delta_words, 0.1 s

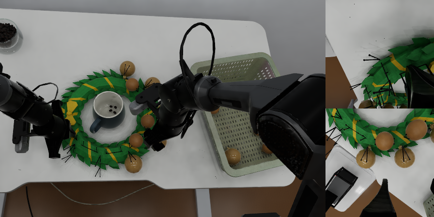R 91 720 250, -6 100 -5, 74 8 67, 69. L -153 805 275, 33 93 13, -7 -11 99, 0. Camera 850, 11 90 41, 99 -12 0

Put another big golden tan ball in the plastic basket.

R left 53 down 22 near 36 tipaway 2 cw 12 tipright 3 open 1 L left 5 down 9 near 3 tipleft 1 open 1
